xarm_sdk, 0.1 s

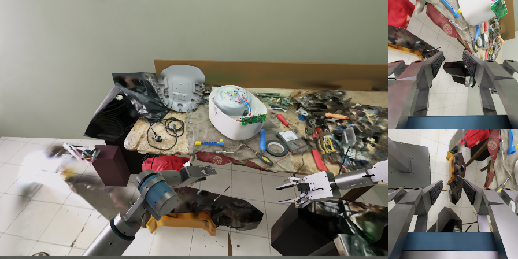R 420 -359 91, 27 41 -87, 96 -5 27, 47. L 479 -63 149, 50 -51 -70, 12 -76 64, 44. Base. Camera 51 0 808, 73 0 -68, 0 -100 0
right.set_servo_cartesian([420.0, -359.4, 91.5, 162.6, -23.8, 94.2])
right.set_gripper_position(432)
left.set_servo_cartesian([479.1, -63.3, 148.5, 137.5, -18.7, 25.0])
left.set_gripper_position(403)
base.move(0.0, 0.0, 0.0)

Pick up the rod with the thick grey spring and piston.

right.set_servo_cartesian([420.0, -359.4, 91.4, 162.5, -23.8, 94.3])
right.set_gripper_position(422)
left.set_servo_cartesian([479.1, -63.2, 148.5, 137.6, -18.6, 24.9])
left.set_gripper_position(401)
base.move(9.2, 3.9, 0.1)
